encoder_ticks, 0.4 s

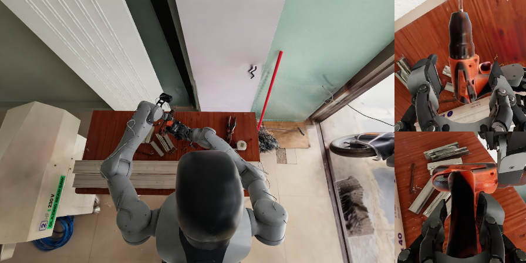R joints -44 -83 37 -76 -55 -19 32, 482 174 148, 34 83 -43, 92 -38 0, 44. L joints 24 -57 -41 -78 30 4 -81, 558 208 181, 30 -18 -94, -43 -90 3, 70. Camera 70 7 1237, 35 2 -94, 0 -100 -2
1549,1102,2468,1187,1419,1831,2417,44,2321,1405,1576,1166,2385,2093,1127,70

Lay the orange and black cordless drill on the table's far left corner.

1552,1101,2472,1183,1420,1829,2409,29,2338,1412,1624,1186,2376,2095,1190,65
